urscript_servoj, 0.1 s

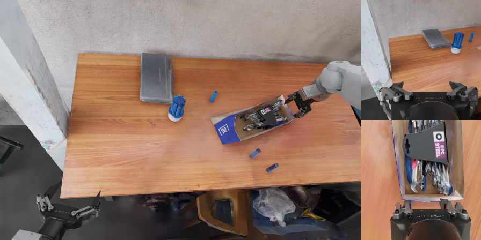R joints -154 -63 50 44 43 18 -40, 623 -446 26, 14 -2 -99, 95 27 13, 57. L joints 128 -71 -74 -136 -28 30 31, 308 335 180, 79 -23 -57, -28 -96 0, 102. Camera 150 196 859, 45 -18 -87, -8 -98 16
servoj([-2.6887, -1.0966, 0.8710, 0.7610, 0.7421, 0.3091, -0.7045]) # right
rq_move(111) # right
servoj([2.2304, -1.2363, -1.2862, -2.3730, -0.4887, 0.5304, 0.5383]) # left
rq_move(0) # left

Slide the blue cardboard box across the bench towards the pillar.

servoj([-2.7192, -1.1355, 0.9099, 0.7003, 0.7871, 0.3938, -0.7951]) # right
rq_move(131) # right
servoj([2.2619, -1.2051, -1.2819, -2.3731, -0.5276, 0.5108, 0.4969]) # left
